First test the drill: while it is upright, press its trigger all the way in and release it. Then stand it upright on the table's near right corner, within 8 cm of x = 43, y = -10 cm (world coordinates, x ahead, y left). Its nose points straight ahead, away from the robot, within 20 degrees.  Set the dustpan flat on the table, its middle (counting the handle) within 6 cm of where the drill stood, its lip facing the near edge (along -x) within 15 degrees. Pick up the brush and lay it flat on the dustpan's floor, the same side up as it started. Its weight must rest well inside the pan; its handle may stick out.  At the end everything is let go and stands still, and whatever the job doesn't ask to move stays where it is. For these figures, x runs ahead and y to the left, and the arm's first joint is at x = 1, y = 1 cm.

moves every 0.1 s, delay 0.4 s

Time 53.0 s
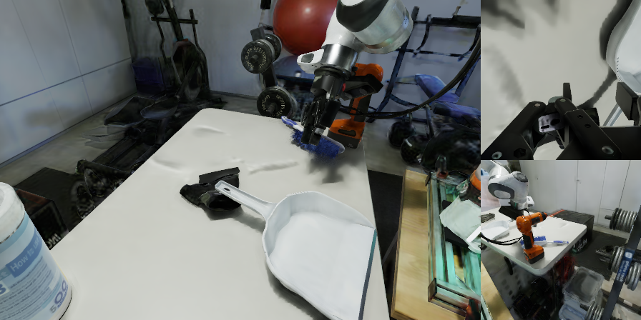C534 R545582392473583452513454412050e652468367

R504497511500492499500
R505498510500492498500
R505497510500492498500
R506498508500494498500
R507499506500495497500
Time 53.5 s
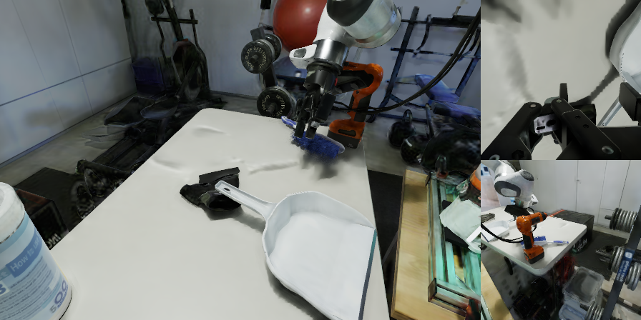C534 R543580396475583450523455414056e649468372

R509500504500496497500
R510500502500497497500
R510500502500498497500
R511500502500498496500
R509500501500498497500
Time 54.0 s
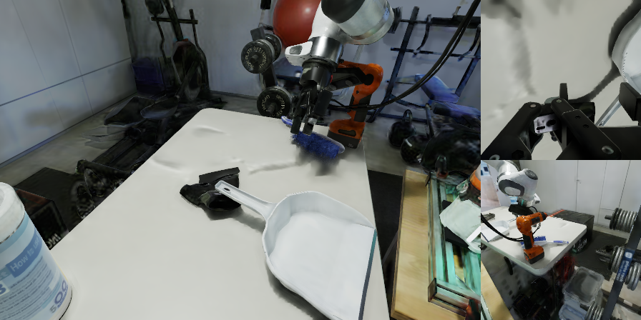C534 R541579399476583449528456415056e647469375

R505499500
R502499499
hold
hold
hold
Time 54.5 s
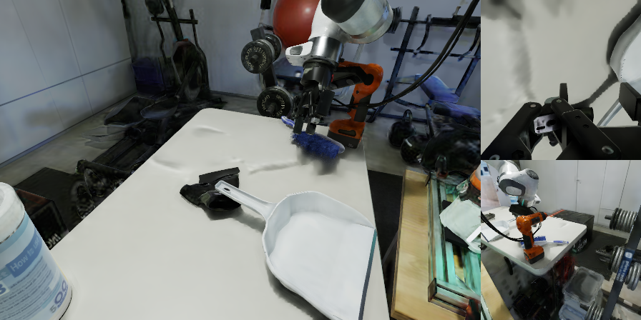C534 R544580399479583449530455416056e647469376

hold
R494495512501493502506
R488491525502485504506
R488491525502486505500
R484492531501482506506
R483494535501478507506
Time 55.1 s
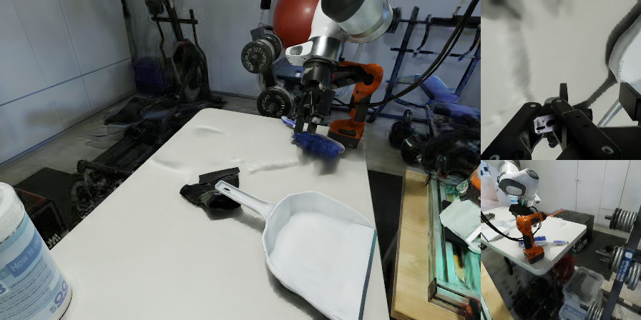C534 R544579399480584449530455416056e646469376

R483493541501474508509
R481492544501472509505
R482494546500472510508
R483495545500471510500
R486497544500471510507
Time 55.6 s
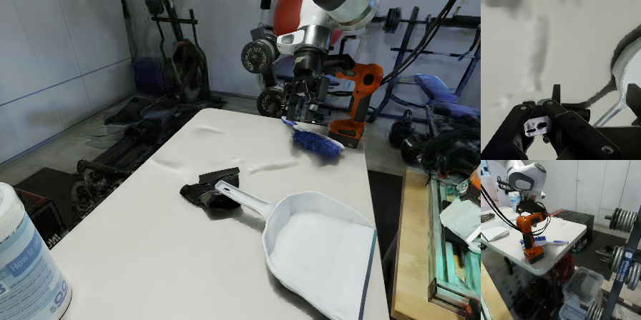C534 R541575409487586450548461421069e643470383

R488497543500471510500
R490499543500471510506
R492500542501471510500
R496502541501471510500
R499504540500470510500
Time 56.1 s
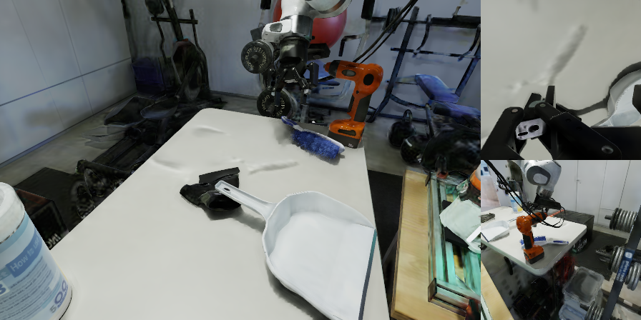C534 R538572425497587451575470441080e635474396

R503507540500470510500
R506510539500470511500
R510513538500471511500
R513515537500471511500
R516516536500470510500
